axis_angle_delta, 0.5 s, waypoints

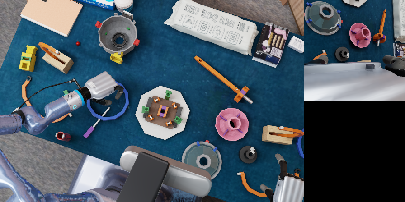R 308 -385 234, 39 51 -76, 89 2 46, 99, tips -22 47 137, -29 165 135, -29 84 76, -47 87 73, -63 88 64. L 370 185 93, -30 -53 -79, 86 -50 0, 17, tips 32 89 131, 37 126 130, 36 85 76, 53 87 71, 71 91 66. Camera 214 -22 1363, 16 6 -99, 35 -94 0

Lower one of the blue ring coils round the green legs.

right gripper: 9.9; thumb: 0.0 0.0 0.0
left position: -4.5 8.9 -4.1; rotation: 0.80 0.25 -0.54 8.3; gripper: 2.4; thumb: 0.0 0.1 0.0
